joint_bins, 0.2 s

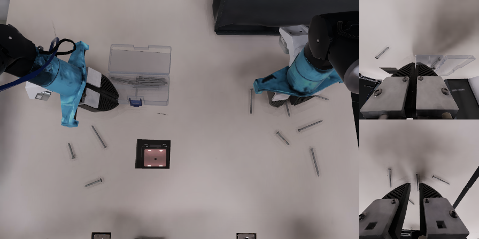R joints 6 109 -77 1 64 -1, 348 -238 27, -4 1 -100, 14 -99 -2, 20. L joints -6 112 -73 -38 60 -71, 349 122 27, -3 -52 -85, 100 -4 -1, 2. Camera 119 -29 692, 27 1 -96, 0 -100 -1

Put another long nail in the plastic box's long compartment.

128 128 127 129 129 127 58 128 128 128 128 128 128 0
